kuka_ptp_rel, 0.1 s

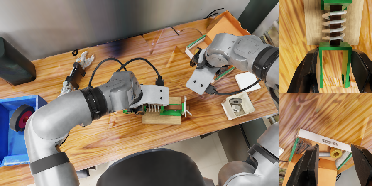R joints -115 -76 128 2 6 -17 44, 305 -228 94, 20 -2 -98, 70 71 12, 42. L joints -105 25 -98 5 -53 46 -41, 253 -38 50, -9 -23 -97, -95 31 1, 38. Camera 87 15 698, 30 -8 -95, -27 -96 0

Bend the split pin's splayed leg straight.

R: PTP_REL {A1 -0.46, A2 -0.34, A3 0.01, A4 -1.36, A5 -1.56, A6 -0.68, A7 -0.08}
R: GRIP(42.7)
L: PTP_REL {A1 0.43, A2 0.09, A3 1.09, A4 0.02, A5 -1.91, A6 2.27, A7 2.24}
L: GRIP(0.0)
